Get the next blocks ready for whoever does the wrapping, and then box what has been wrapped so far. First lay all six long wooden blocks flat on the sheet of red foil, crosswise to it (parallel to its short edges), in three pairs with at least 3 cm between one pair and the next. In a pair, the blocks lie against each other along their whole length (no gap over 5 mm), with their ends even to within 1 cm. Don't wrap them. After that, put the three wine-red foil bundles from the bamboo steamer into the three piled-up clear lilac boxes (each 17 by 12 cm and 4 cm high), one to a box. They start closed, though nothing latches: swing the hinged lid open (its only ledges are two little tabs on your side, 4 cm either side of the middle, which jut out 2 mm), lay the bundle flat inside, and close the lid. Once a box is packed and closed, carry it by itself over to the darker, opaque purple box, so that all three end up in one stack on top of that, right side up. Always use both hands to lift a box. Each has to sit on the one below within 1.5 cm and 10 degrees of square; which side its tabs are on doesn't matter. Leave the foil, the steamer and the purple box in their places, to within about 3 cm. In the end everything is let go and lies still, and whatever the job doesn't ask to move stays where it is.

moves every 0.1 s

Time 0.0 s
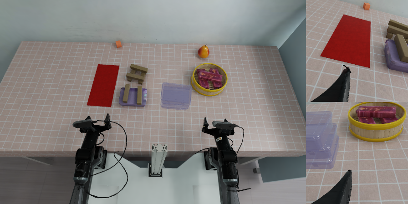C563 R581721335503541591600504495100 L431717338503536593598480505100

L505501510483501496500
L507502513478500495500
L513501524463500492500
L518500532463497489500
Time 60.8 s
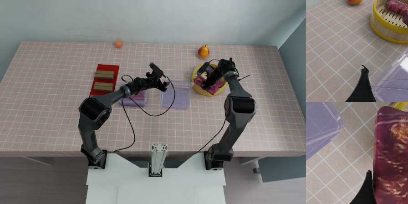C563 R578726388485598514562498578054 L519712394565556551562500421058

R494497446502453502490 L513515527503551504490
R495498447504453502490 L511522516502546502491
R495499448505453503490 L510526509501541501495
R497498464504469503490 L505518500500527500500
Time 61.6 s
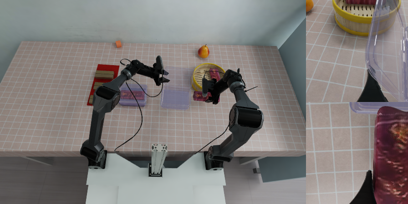C563 R577726370477597508507494600054 L524722402582557512513502401046

R498497496 L498496497
R499498496 L498497497
R499499497 L498498498
R499500498 L499498499
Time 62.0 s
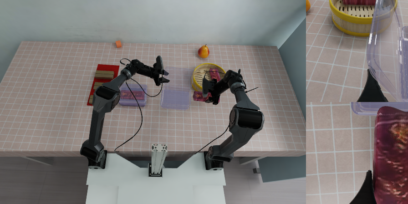C563 R577725370476597508507493599054 L523722401582557510511501401046

hold
hold
hold
R474500506
R447501512500499499490
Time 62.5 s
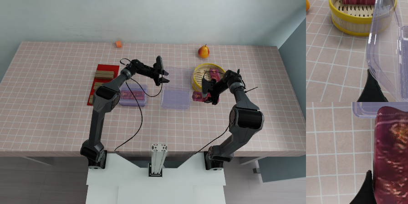C563 R573725369475597507507494600054 L523722401582557509510501401046

R427501516
R422501518501502499490
R429503518502505500490
R435503516502506500490
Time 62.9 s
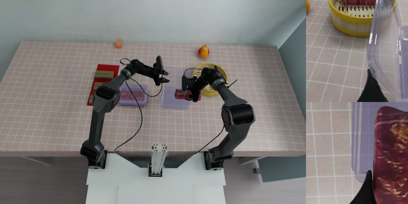C563 R548725373475597506507496600054 L523721401582557509510502401046

R449505514502505500490
R459507512502503500490
R475516509
R485524506501501500490
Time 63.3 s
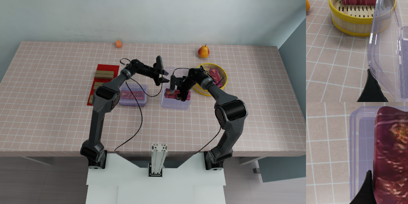C563 R536728375475597507509496599054 L523721401582557509510502401046

R492528505
R496530504
R496527504
R496522504
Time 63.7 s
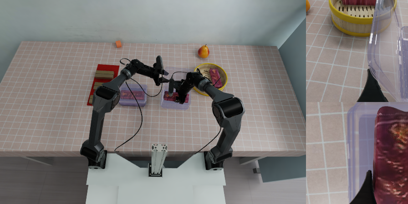C563 R536736375475597506510496599054 L523721401582557509510502401046

R496515504502500500514
R497509504502500500512
R500485506502501501507
R503465507502503501500
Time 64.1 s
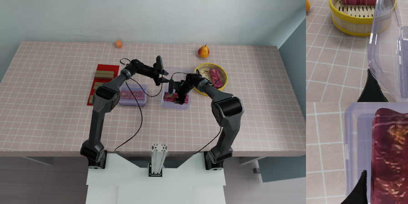C563 R536737375475597507511495599065 L523721401582557509510502401046

R514465506500514508487
R525473502497525515487
R537489501495536521479
R541498500494543525485
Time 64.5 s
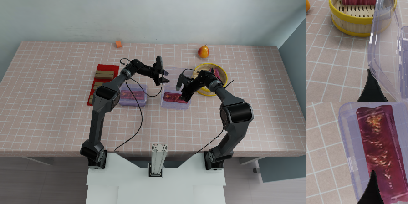C563 R542728375465593510532501595045 L523721401582557509510502401046

R543500503496547525481 L500491488500502500500
R544499505498548524487 L500481475499504500500
R542503506499548522485 L496482466499500501507
R540507506498548521490 L495487460499497502507
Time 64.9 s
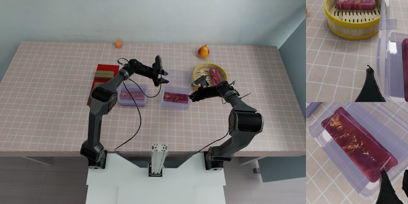C563 R555728373450582529573521565022 L522716396582557509510502400049

R531521505493547520492 L491502462498492506520
R525532504489546520500 L488511467498489510517
R515526503491531513500 L480521476497486515520
R509517502494517506500 L473528482496485519512
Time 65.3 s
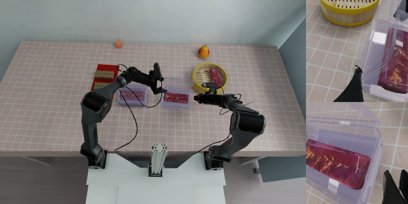C563 R563734374452574548588543521014 L518716384575564514518500402074

R505508502498506501500 L468526490495485522510
R504507501 L465522496494485524505
R503507500 L472509497491481518509
R503507500 L480499496489476512507
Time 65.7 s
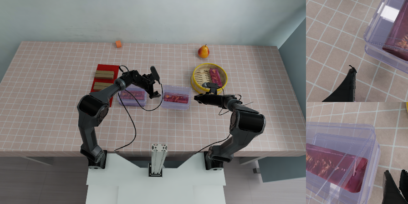C563 R563735375453573549588545517014 L507722382554581521535500406087

R503506499 L500500486480467504507
R502504500 L516506478472460499500
L531507480470455494505
L539504486471452492500
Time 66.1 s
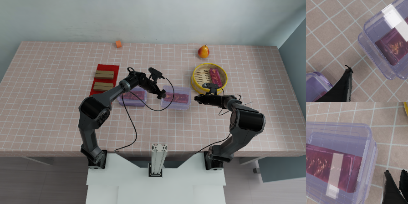C563 R564736375454574549588544516014 L511721376544588519573477436096

L540505499477455491500
L539507508482459490500
L527522510489472494500
L518534510494484497500
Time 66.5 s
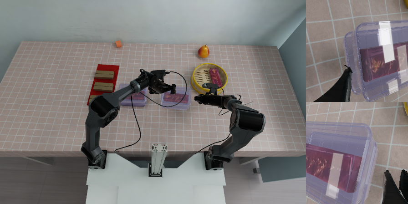C563 R564736375454574549588544516014 L521723377543588520590461478097

L510529507498493499500
L506519504
L504511501
L503508500
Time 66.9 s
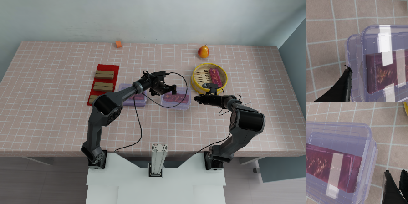C563 R564736375454574549588544516014 L522727379543588521590461482097

L503508499
L503508499
L502507499
L501505500
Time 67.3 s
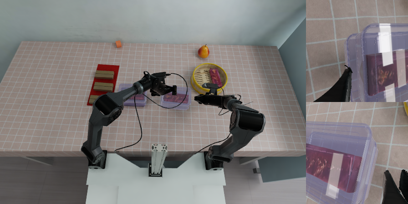C563 R564736375454574549588544516014 L523729379542588521590461482097

L500503500
hold
hold
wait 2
R489497500 L505498500
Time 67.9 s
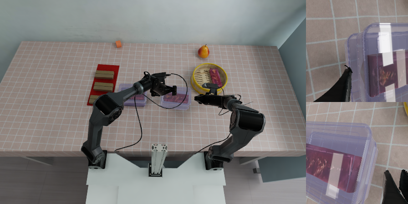C563 R564736375454575549588544516014 L523730379542588521590461482097

R479495500501499500500 L510496499501501500500
R473494499500498502500 L517493498501501498500
R472493497500497504500 L520490497501501496500
R478491496500497505500 L521484496501500494500
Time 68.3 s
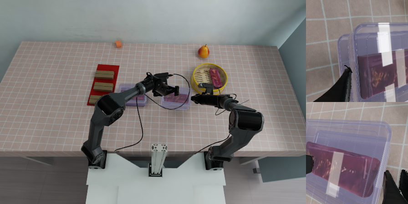C563 R559737375454575548588544516014 L526729378543588522590461481097

R479490495500496506500 L523478494502500492500
R480481495500495506500 L522473493502501493500
R481471496501495505500 L520467492501502494500
R484471496500496504500 L516468492501502495500
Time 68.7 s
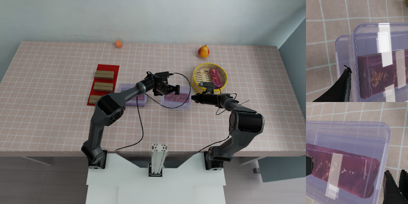C563 R560734375455575549589543515013 L527727378543588521590460482098

R486475494499497503500 L511473492500501497500
R484483492498496504500 L510479493500501497500
R484487493499495504500 L511481494501501496500
R484489495500495504500 L511483495501501496500
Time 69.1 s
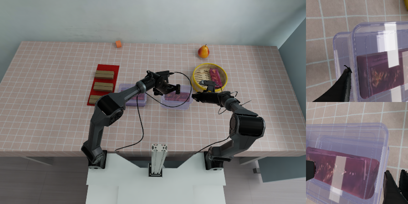C563 R560731375456576548589543513013 L527725377542589520590461483098

R484490495501495504500 L511483496502501495500
R485490495501495504500 L511483496502501495500
R485490496501495504500 L512483496502501495500
R485491496500495504500 L511485496502501496500
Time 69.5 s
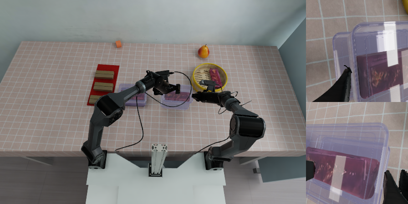C563 R559730375456575549589543514013 L527724377542588520590461482098

R486494496500495503500 L511488497501501496500
R488495495499496503500 L511490497501501496500
R488497495499496503500 L511492497501501496500
R488497495499496503500 L511492497501501496500
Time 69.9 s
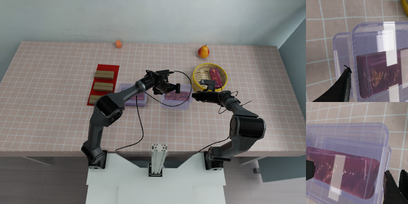C563 R559729375455575549589544514013 L526723377542588520590461483098

R488497495499496503500 L511492497501501496500
R488497495499496503500 L512492497501501496500
R488497495499496503500 L512493497501501496500
R488497495499496503500 L511493497501501496500
R488497495499496503500 L512493497501501496500
R488497495499496503500 L512493497501501496500
R488498495499496503500 L512493497501501496500
R488497495499496503500 L512493497501501496500
R472489494499495503500 L503485494501501495500
R456480493498494504500 L493478492500501494500
R442474494498495504500 L478474493500501494500
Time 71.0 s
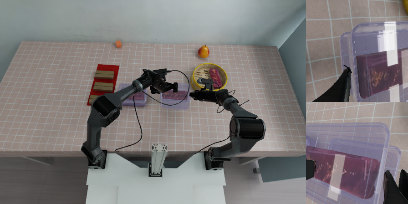C563 R554726376455575548589543516013 L521720378541589520591461483098

R436473495498496503500 L471473493500501494500
R431480496498496503500 L466478494500501494500
R429486497498497502500 L463482494499501494500
R425491499499498502500 L460489495499502493500
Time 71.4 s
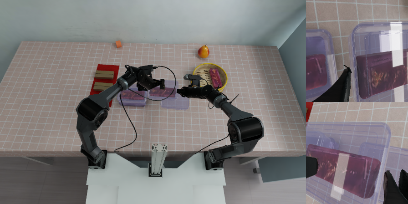C563 R538720376453575547588543518013 L505714378541589521591462484098

R423495501500499503500 L459493495499501493500
R421495503502499503500 L458496495499501493500
R421492506504499504500 L458496494499501493500
R421490507505499504500 L461496494498502493500
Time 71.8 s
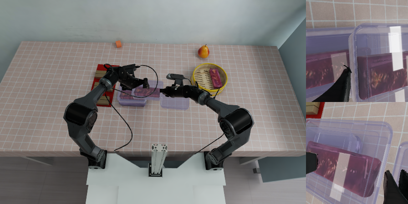C563 R514721376453577543588544517013 L481714380541589522591461486099

R422489507507499505500 L464497494498503493500
R428490507507498506500 L471499493498503493500
R433490507508497507500 L476502490497503493500
R447493508508498507500 L486511490495503494500
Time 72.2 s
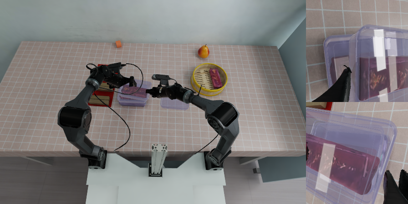C563 R499724376454579541589543517013 L466714382541587525591461485099

R458495510509499507500 L493520490494502495500
R474497513509499507500 L501523488493502497500
R484498516509500507500 L503525487492502498500
R491500515508500505500 L500522488492502500500
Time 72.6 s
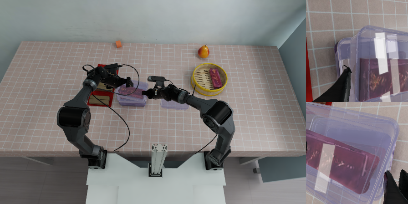C563 R494727376456580541590541517013 L462717384541587528591462484098

R496503514506500503500 L496519489493502501500
R502498513506501504500 L493511490494501501500
R508494513506501504500 L489506492496501501500
R515489513506502504500 L485500492495501501500
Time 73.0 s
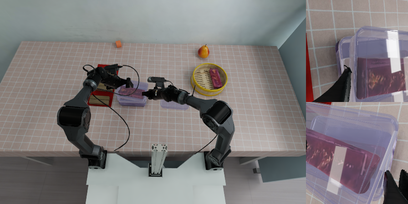C563 R494728375455579541589541519013 L461717383541587527591462484098

R520482513505502504500 L482495492495501501500
R542485523505503498509 L488483479507495497500
R563493532504503491509 L495474465520488494500
R577499538502505487514 L511481453525488492488
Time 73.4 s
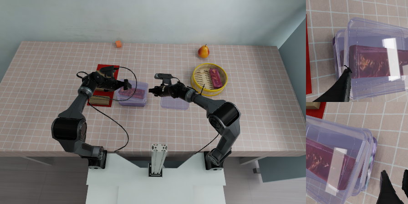C563 R506724379459581541591538518023 L461709376544581540590459484095

R582500540502505486510 L525492450525492491488
R582503539500505486515 L535508451519498492482
R582505539499504486510 L539516453516502493487
R583504538499504487515 L542529462510504497486
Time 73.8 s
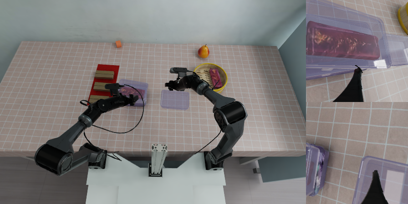C563 R531725388473588538596525512042 L475708359552563558585455473072

R584505537498503487510 L543539470506504501491
R585507537497503488515 L545546483503502507490
R586508536496503488510 L547551492502500511494
R586508536496503489512 L543556498505497516494
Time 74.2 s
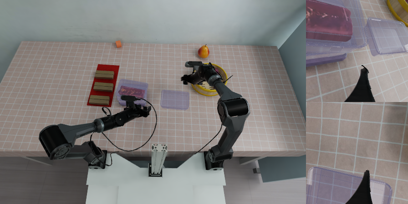C563 R556726396484593532599514508061 L493720352552562559585461466060

R587508535496502490507 L541557502509495519500
R587508534496501491507 L538554507515493520500
R588508533497501491500 L535552511518490520500
R589505532498500491500 L531548516523486518500
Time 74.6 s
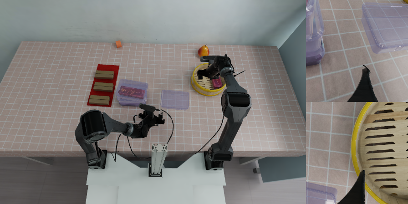C563 R581727405491596525599507507069 L509736352536559572593484467058

R589501532500500492500 L529545519526484515500
R564501522501500494500 L514530516519488511500
R539503513502501496500 L501517511510493507500
R521505507502501497500 L492509507503497504500
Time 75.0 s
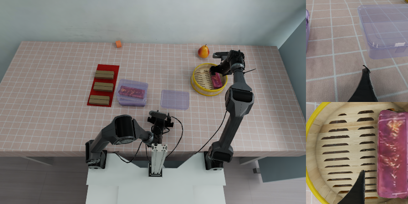C563 R597727410495597523600504508069 L516744355522546586597498476058

R513505507502501497500 L492508506500499504500
R513505507503501497500 L492510505499499504500
R513505507503502498500 L492510505499499504500
R511504506503502498500 L493509504499499503500
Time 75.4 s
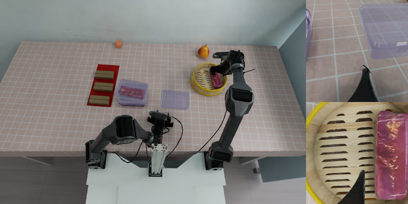C563 R598727411496597524600503508069 L516745356521546586597499476058

R508503505 L494506503
R507502502 L496504502
R504502500 L498503501
R502502499 L499502500
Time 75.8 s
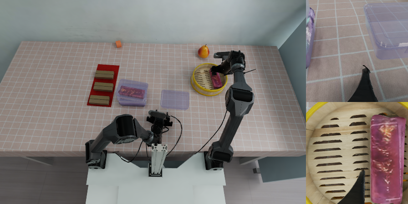C563 R600728412497597526600501507069 L514745357520546587598500478058

L500502499
hold
hold
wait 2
L480487500499500502500
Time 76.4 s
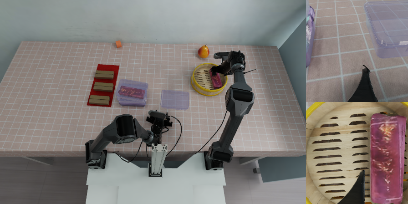C563 R600728412497597525600501507069 L513746356520547586597501477058

L459474499499500503500
L448463499
L447457500
L454459500
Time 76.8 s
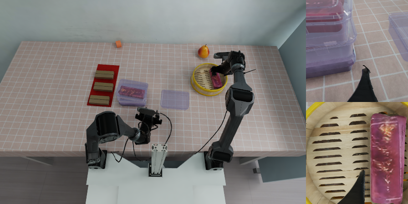C563 R600728412497597525600501507069 L497735356518548586597504478058

L459462502501500497500
L476474510501500497500
L491485516
L502492517
